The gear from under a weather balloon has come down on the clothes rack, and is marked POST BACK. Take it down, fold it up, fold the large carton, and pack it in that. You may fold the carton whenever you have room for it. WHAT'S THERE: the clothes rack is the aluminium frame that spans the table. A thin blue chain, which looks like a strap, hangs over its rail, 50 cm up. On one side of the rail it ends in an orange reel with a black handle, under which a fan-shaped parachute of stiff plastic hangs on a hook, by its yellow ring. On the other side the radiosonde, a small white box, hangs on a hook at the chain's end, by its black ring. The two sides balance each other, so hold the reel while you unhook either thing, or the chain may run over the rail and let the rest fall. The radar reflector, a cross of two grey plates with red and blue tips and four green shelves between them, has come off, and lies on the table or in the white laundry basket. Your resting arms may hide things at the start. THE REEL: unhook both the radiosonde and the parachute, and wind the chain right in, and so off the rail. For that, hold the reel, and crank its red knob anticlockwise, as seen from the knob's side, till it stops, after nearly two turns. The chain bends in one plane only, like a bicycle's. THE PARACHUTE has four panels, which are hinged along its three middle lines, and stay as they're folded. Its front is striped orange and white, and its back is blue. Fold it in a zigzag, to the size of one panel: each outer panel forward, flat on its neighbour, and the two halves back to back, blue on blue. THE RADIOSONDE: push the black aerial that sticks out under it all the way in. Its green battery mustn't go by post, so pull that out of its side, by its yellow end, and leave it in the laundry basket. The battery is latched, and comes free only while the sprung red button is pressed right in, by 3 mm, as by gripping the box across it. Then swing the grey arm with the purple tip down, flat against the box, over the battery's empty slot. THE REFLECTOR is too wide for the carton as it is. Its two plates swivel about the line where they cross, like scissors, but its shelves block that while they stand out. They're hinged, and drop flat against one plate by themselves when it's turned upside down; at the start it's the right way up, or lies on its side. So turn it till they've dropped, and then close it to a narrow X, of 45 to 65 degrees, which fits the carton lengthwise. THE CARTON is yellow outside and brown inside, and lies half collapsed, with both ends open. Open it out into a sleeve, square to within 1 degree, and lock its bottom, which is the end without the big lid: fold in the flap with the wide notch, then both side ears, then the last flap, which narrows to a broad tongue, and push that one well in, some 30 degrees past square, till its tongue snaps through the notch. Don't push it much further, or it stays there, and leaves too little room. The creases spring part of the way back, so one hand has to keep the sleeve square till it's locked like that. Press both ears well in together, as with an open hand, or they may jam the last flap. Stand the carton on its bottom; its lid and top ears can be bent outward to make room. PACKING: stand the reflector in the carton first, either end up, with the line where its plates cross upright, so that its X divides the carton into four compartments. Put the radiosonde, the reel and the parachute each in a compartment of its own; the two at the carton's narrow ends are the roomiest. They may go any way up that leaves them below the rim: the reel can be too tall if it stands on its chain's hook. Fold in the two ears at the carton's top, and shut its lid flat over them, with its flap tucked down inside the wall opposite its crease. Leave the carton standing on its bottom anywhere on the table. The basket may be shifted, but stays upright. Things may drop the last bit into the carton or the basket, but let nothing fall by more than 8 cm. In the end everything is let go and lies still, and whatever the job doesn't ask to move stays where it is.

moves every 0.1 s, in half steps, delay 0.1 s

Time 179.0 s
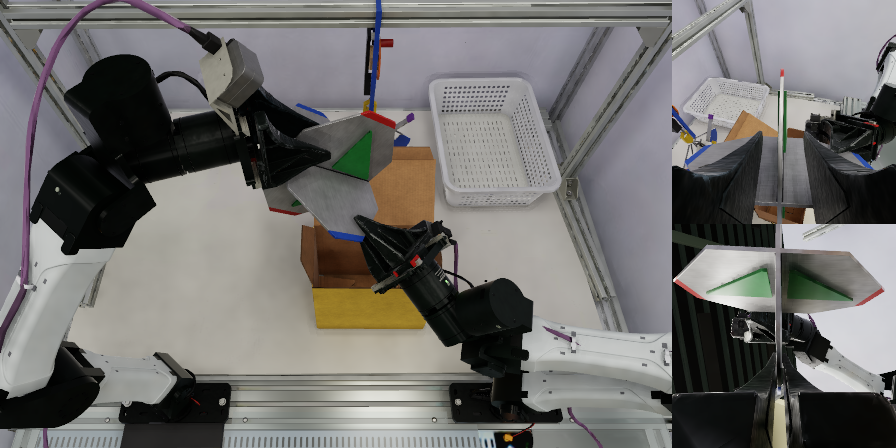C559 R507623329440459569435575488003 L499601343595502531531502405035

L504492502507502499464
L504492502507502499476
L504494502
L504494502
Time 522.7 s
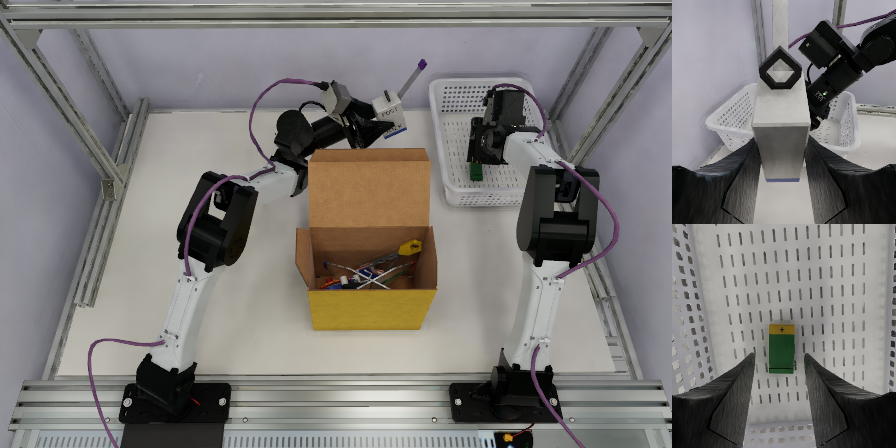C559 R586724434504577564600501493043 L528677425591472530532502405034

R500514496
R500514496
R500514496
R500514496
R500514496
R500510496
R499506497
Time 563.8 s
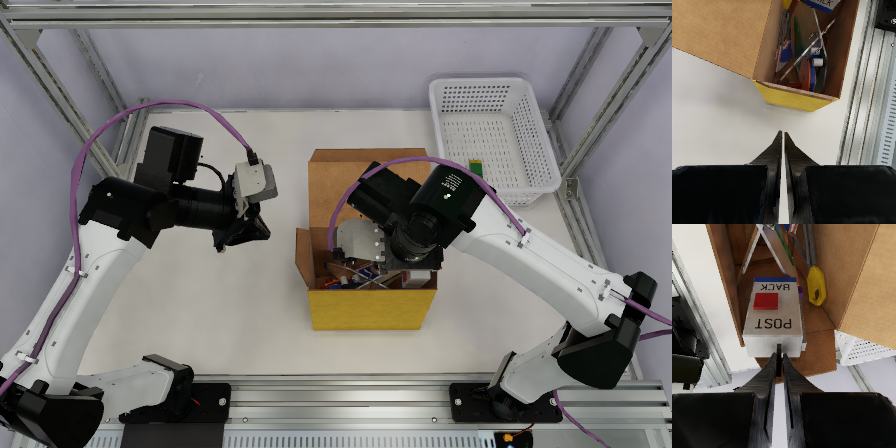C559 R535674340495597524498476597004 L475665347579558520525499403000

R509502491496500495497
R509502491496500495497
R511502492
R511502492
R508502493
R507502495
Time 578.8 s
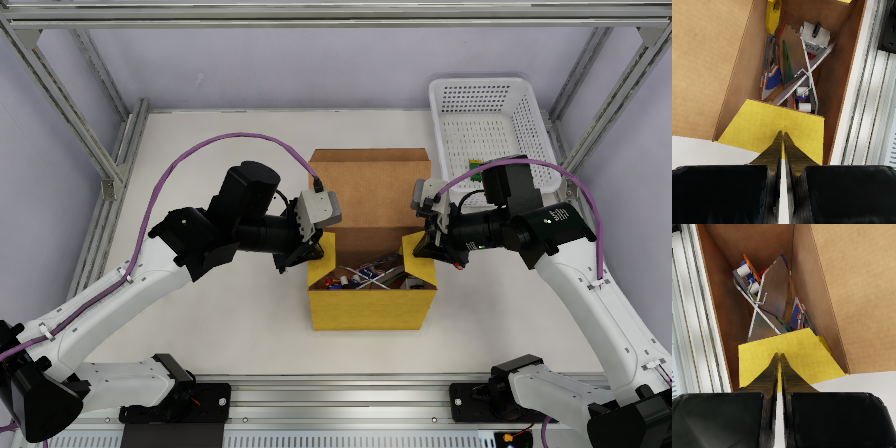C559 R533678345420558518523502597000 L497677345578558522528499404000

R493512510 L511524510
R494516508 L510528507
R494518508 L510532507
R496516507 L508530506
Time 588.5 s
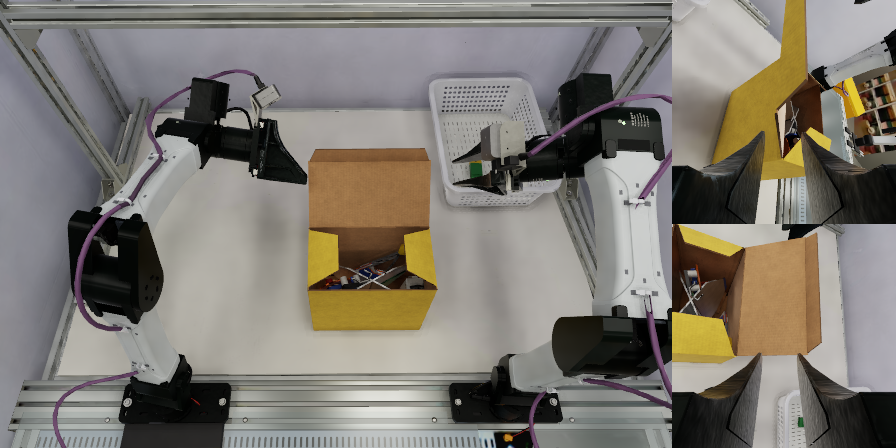C559 R545645363410539517498455589030 L489668378598516493508426434031

R498490499 L528518494495514502500
R498490499 L526522489492514503500
R498492499 L521520490492512503500
R498492499 L514518491492508503500
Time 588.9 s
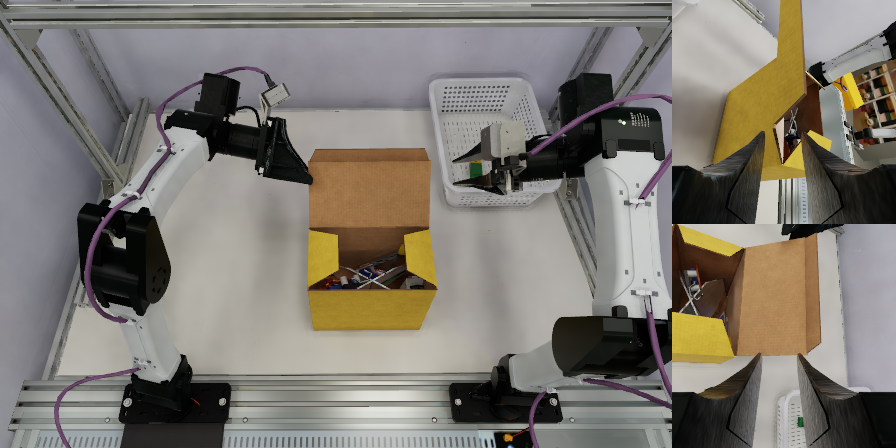C559 R545645363410539517498454589030 L492668378598516488504426433031

R496492498 L510518489492506503500
R498492499 L507516490493504501500
R498492499 L508514493495504502500
R498492499 L509514496495504502500
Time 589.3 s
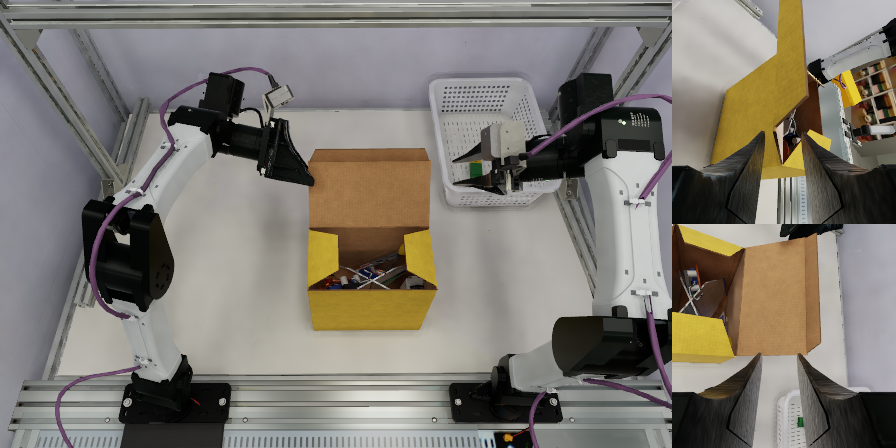C559 R545645363410539517498454589030 L492668377598517487504426433031

R496492498 L509514496495504502500
R496492498 L509514496495502502500
R497492496 L509516496493502501500
R498492499 L509516496493502501500
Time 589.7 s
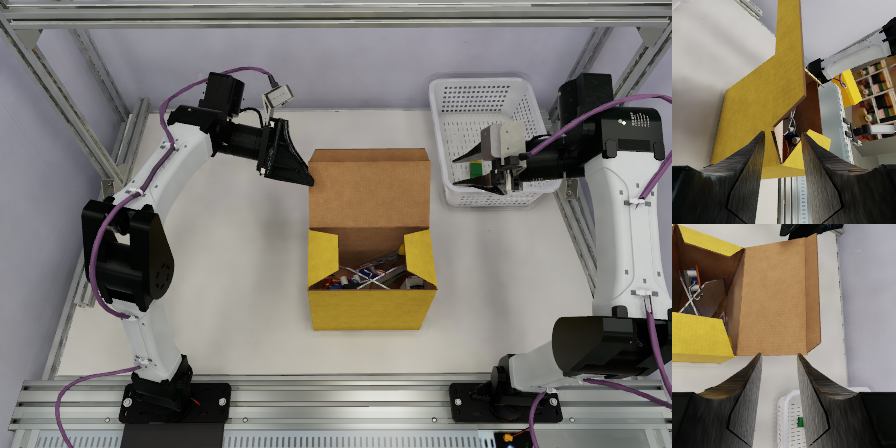C559 R545645363409539517498454589030 L492668377598517487504426433031

R498492499 L509516496493502501500
R498492499 L508518493490504502500
R496492498 L506518492490504502500
R498492499 L507518490490504502500
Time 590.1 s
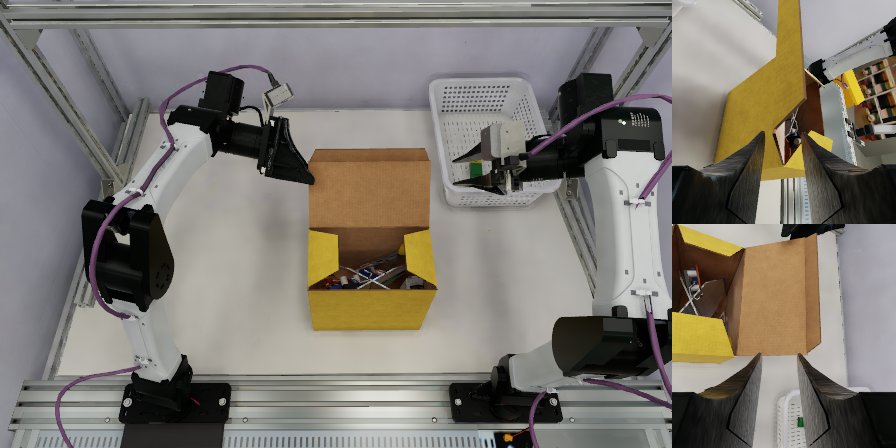C559 R545645363409539517498454589030 L492668378598517487503427432031

R496492498 L508518493492502503500
R498492499 L509516496493502501500
R498492499 L509516496493502501500
R498492499 L507518495493502501500
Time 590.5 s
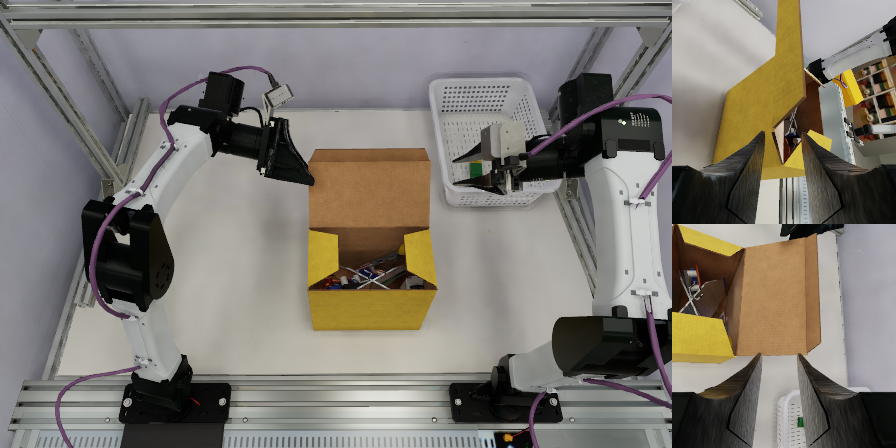C559 R545645363409539517498454589030 L492668378598517487503427432031

R496492498 L508518493490502502500
R496492498 L507518490490504502500
R498492499 L507518490490504502500
R498492499 L507518490490502502500
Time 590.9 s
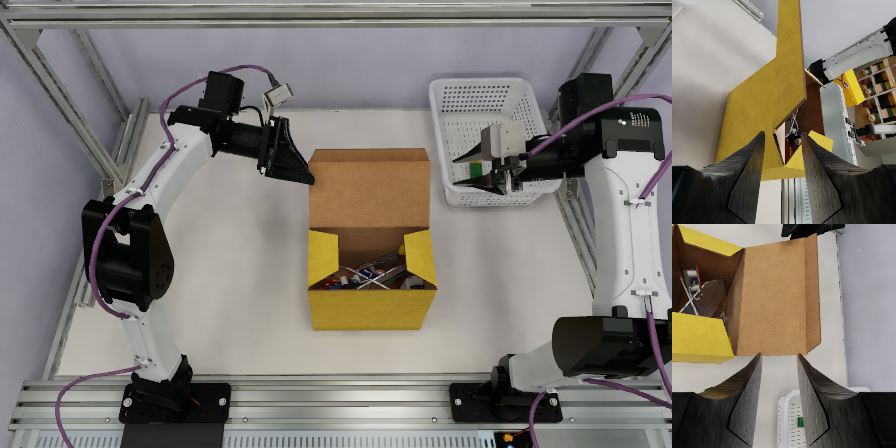C559 R545645363409539517498454589030 L492668378598517487503427432031

R498492499 L508518493490502502500
R496492498 L508518493490502502500
R498492499 L506516492490502502500
R498492499 L507516490490504502500
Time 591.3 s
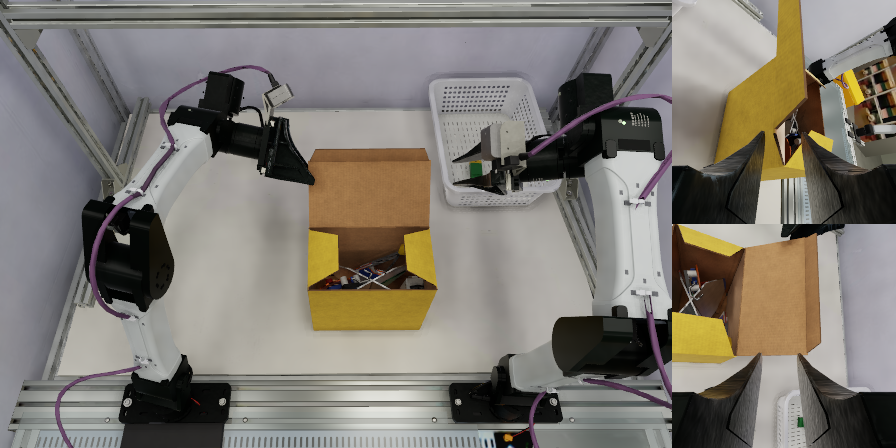C559 R545645363409539517498454589030 L492668378598517487503427432031

R498492499 L507518490490504502500
R496492498 L507516490490504502500
R498492499 L508516493492502503500
R498492499 L507516495492502503500
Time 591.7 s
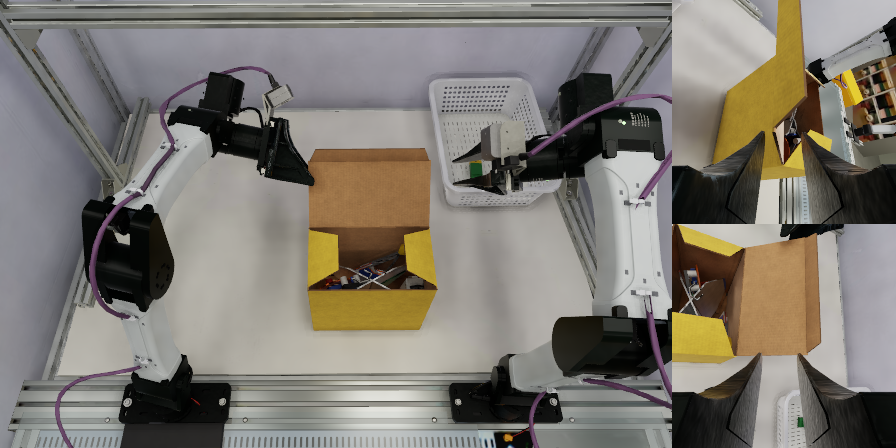C559 R545645363409539517498454589030 L492668377598517487503426432031

R498492499 L507516495492502503500
R496492498 L507516495493502501500
R496492498 L507516495492502503500
R498492499 L507516495492502503500
R498492499 L508516493492502503500
R498492499 L508516493492502503500
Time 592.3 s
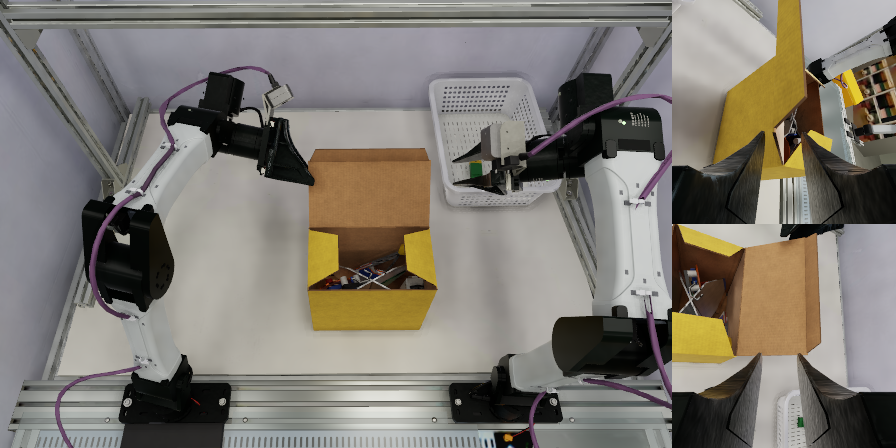C559 R545645363409539517498454589030 L492668378598517487503427432031

R498492499 L508516493492502503468
R498492499 L508516493492502503468
R496492498 L508516493492502503479
R496492498 L507516495492502503500
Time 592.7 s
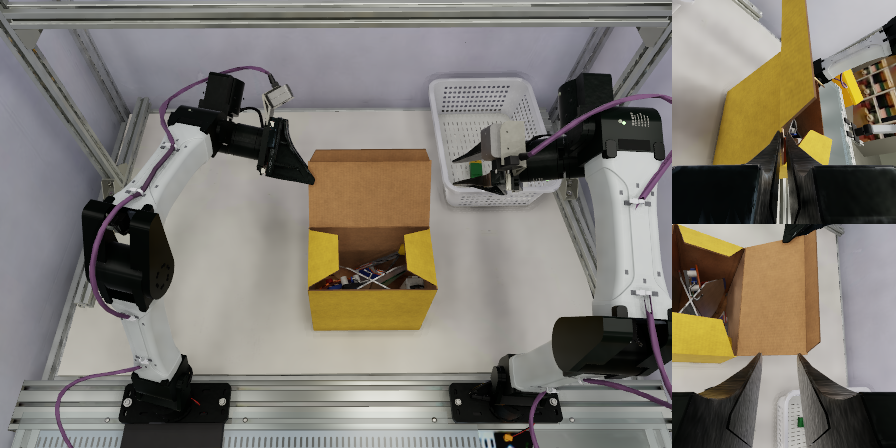C559 R545645363409539517498454589030 L492668378598516487503427432003

R498492499 L507516495492502503500
R498492499 L507516495492502503500
R498492499 L507516495492502503498
R498492499 L507516495492502503498
R498492499 L507516495492502503498
R496492498 L505516496492502503498
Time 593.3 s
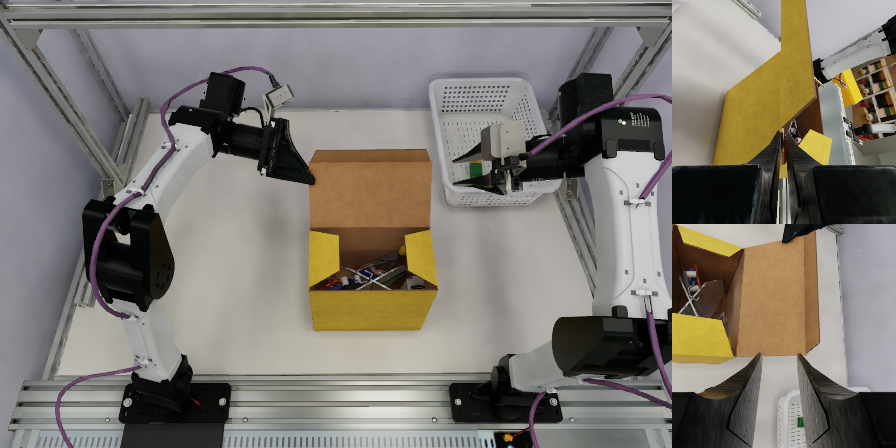C559 R545645363409539517498454589030 L492668377598516486502426432003

R496492498 L503514499494500503498
R498492499 L500512500495498504498
R498492499 L500512500
R498492499 L500512500
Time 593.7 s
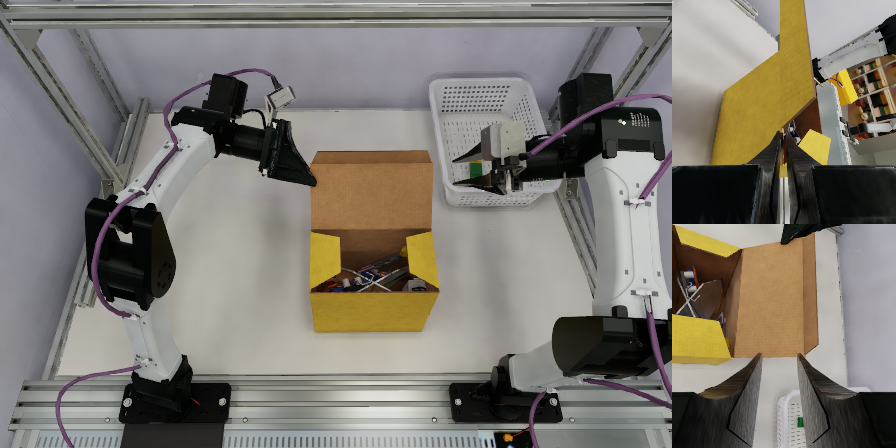C559 R545645363409539517498454589030 L493669377598515485501425434003

R498492499 L500512500
R498492499 L500512500
R496492498 L500512500
R496492498 L500512500
R498492499 L500512500
R498492499 L500512500
R498492499 L500512500
R498492499 L500510500
R498492499 L500510500
R496492498 L500510500
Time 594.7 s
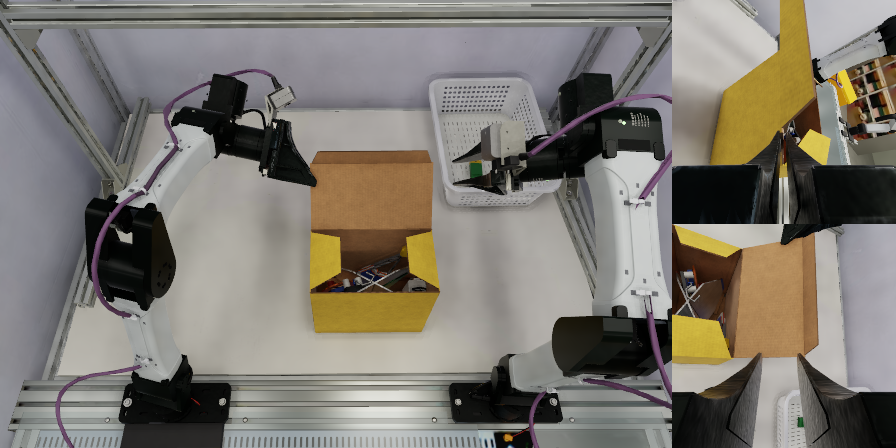C559 R545645363409539517498454589030 L493669377598515485501425434003

R498492499 L500510500
R498492499 L500510500
R498492499 L500510500
R498492499 L500510500
R498492499 L500510500
R498492499 L500510500
R498492499 L500508500
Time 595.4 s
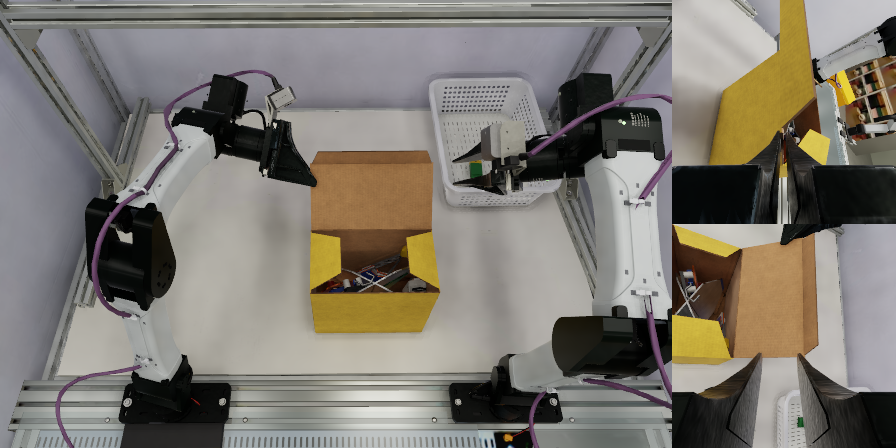C559 R545645363409539517498454589030 L493669377598515485501424435003

R498492499 L500500491521498504498
R498494499 L499490479540498505498
R498496499 L500484470558498505498
L502476470574498505498
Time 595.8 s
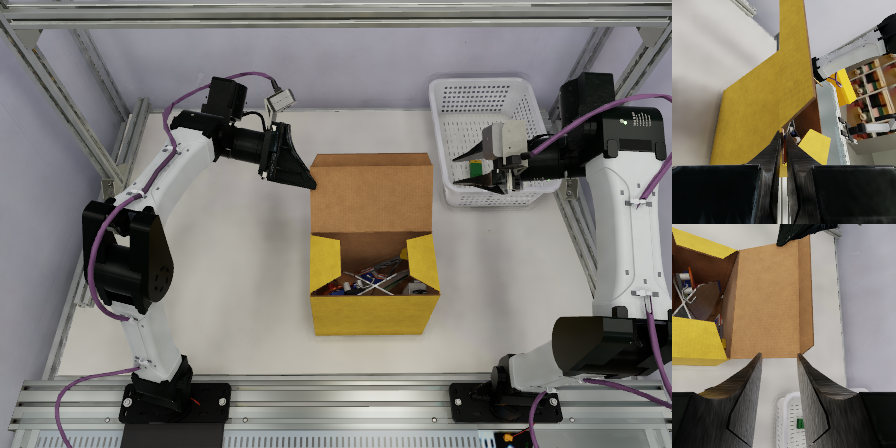C559 R545644363409538517498454589030 L493668374598516485501426433003

L500478473583496505498
L500482478585496506498
L500488478583496505498
L499494479580494506498
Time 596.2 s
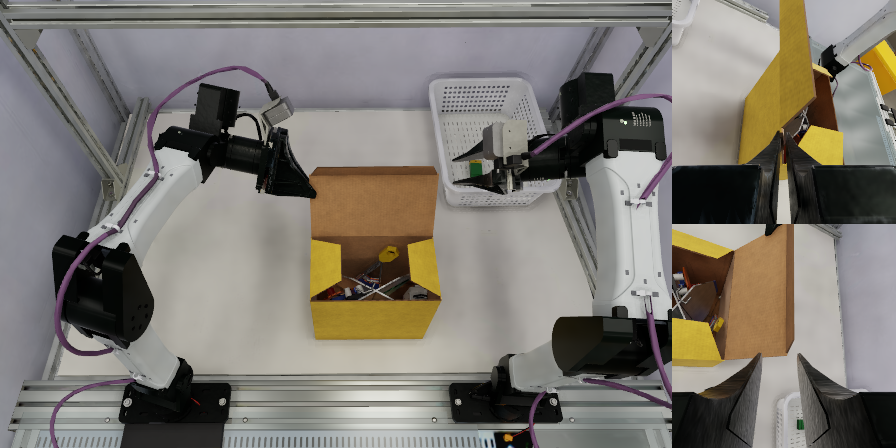C559 R545644362409537517498454589030 L493664367597520490501452412003

L498502495561494504498
L500508509542494506498
L500512522522494505498
L498512526515496506498
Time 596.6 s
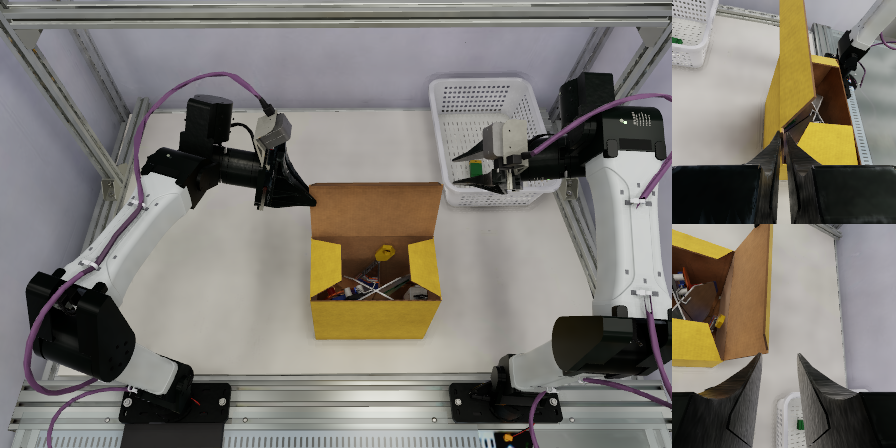C559 R545644363409537517498454589030 L494662362597522495501475403003

L498512526513496505498
L498512526513496505498
L496512525513494505498
L496512525513494505498
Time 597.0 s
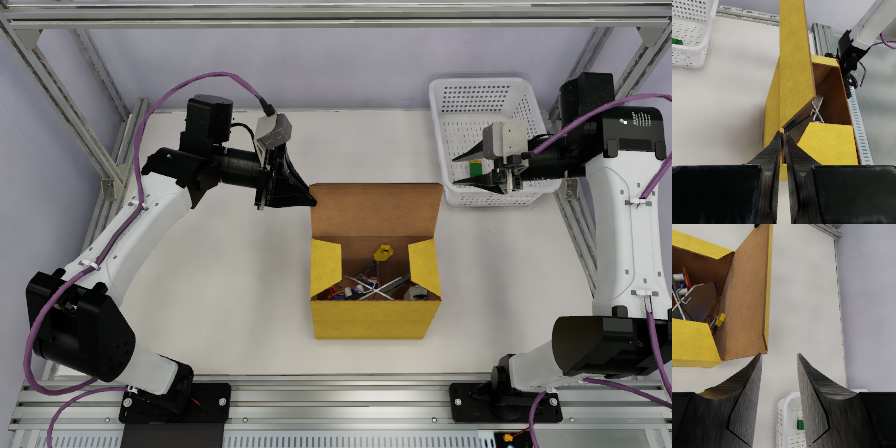C559 R545644363409537517498454589030 L494662362597522495501475403003

L496512525513494505498
L498512526513494505498
L496512525513494505498
L496512525513494505498
L496512525513494505498
L496512525513494505498
L496512525513494505498
L496512525513494505498
L496512525513494505498
L496512525513494505498
R498504495 L499510520509496505498
R496508491500502500500 L499506515507498504498
R495510488 L498504512504498505498
R496512487502504501500 L500502509503500504498
R495510484 L500500504500500504498
R494512486503504499500 L499498502498500504498
R494508490
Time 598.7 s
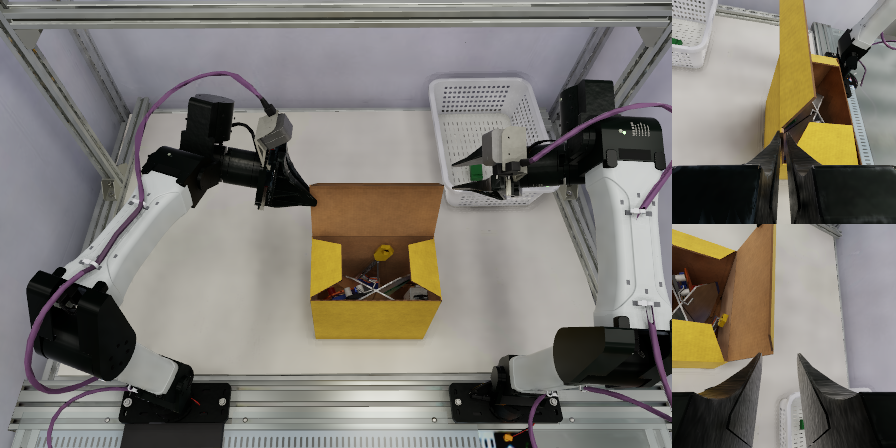C559 R545646361409537519500454589030 L494662362597523495500475403003

R494508495
R495508497 L498498504
R496510498 L500498504
R496510495 L500498504
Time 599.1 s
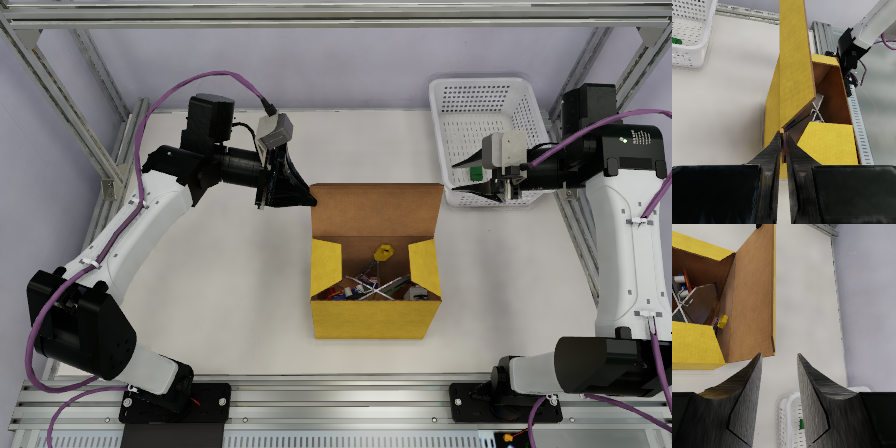C559 R545645360409536520501453588030 L494662362597523495500475403003

R496510495
R496510495
R496510495
R496510495
R497508496
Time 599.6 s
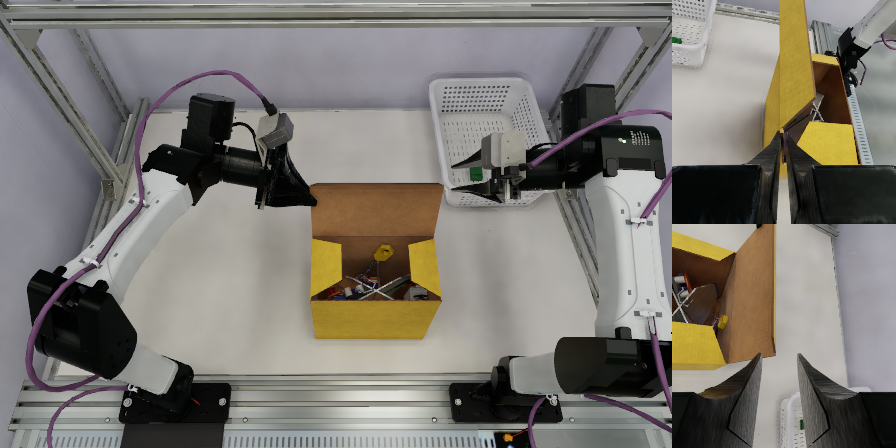C559 R544646360409536520501453588030 L494662362597523494500475403003

R501504498
R502504501
R502504501
R504504502
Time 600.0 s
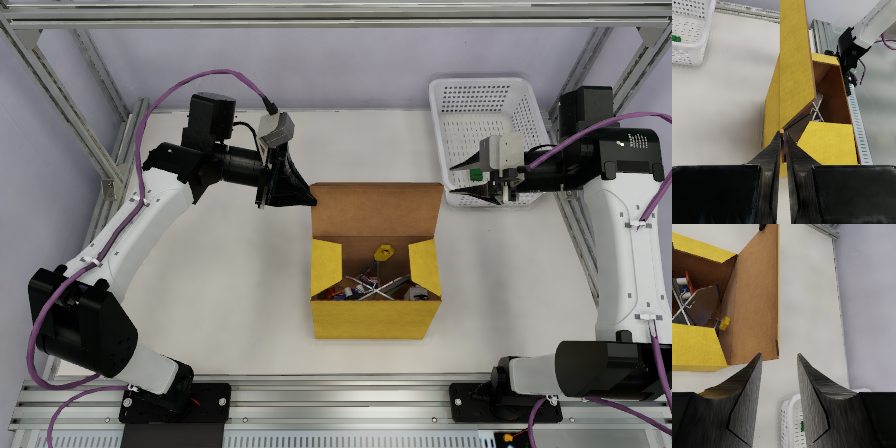C559 R544646360409536519500453588030 L494662362597524494501475403003

R502506501
R502506501
R504506502
R504504502
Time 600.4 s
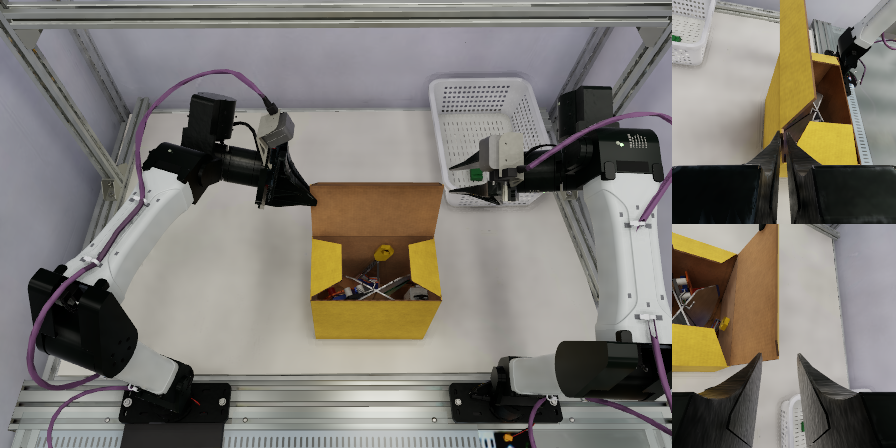C559 R544646360409536519501453588030 L494662362597524494501475403003

R504504502
R504504502
R504504502
R504504502
R504504502
R504504502
R502504501
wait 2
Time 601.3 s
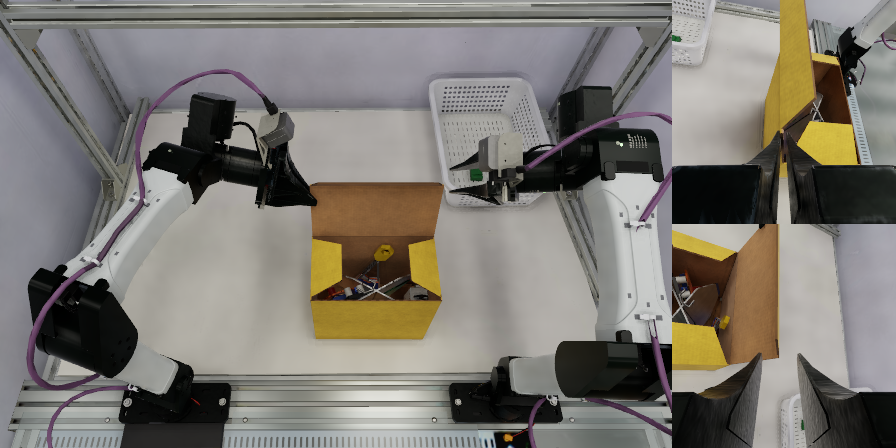C559 R544646360409537520500453588030 L494662362597524494501475403003

hold
hold
R488506501
R478510504
R468512506
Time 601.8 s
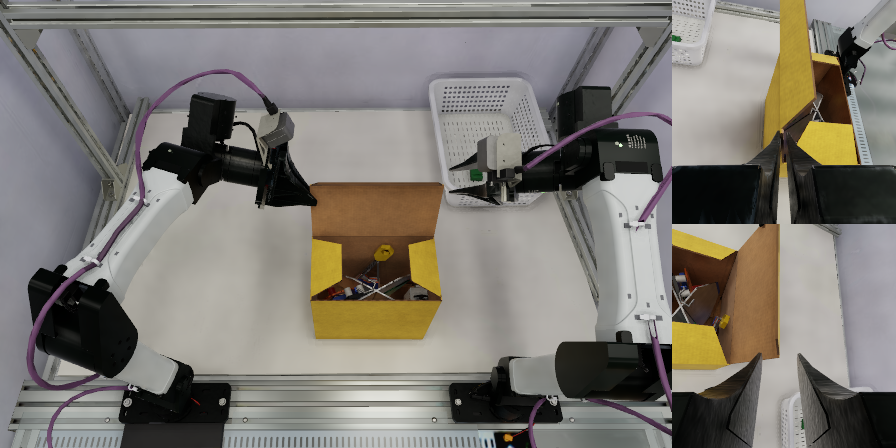C559 R543647360409537519500454589030 L494662362597524494501475403003

R469508511
R476506517
R486502518
R491502518
